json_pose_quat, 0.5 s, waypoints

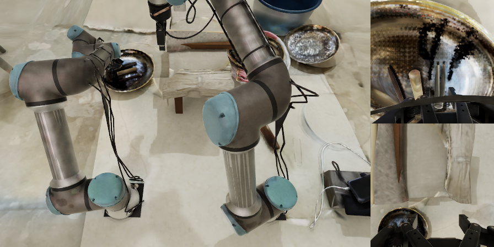R 530 126 404, -1 2 -100, -100 -2 1, 82. L 759 420 54, 20 -49 -85, 93 38 0, 40. Camera -175 19 986, 50 2 -87, 2 -100 -1
{"right": {"position": [0.530, 0.126, 0.404], "rotation": [0.006, -0.715, 0.699, 0.011], "gripper": 0.082}, "left": {"position": [0.759, 0.420, 0.054], "rotation": [0.227, 0.537, 0.798, -0.153], "gripper": 0.040}}

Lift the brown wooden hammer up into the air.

{"left": {"position": [0.760, 0.420, 0.092], "gripper": 0.082}}
